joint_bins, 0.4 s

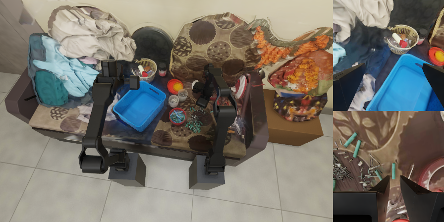R joints 2 120 92 -63 0 -61, 394 -216 48, -1 0 -100, 90 -44 -1, 15. L joints -1 71 73 -44 0 1, 354 226 281, 75 0 -66, -2 -100 -2, 86. Camera -174 -15 966, 47 3 -88, 4 -100 -1

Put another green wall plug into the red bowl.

127 132 116 145 126 124 50 128 128 128 128 128 128 255
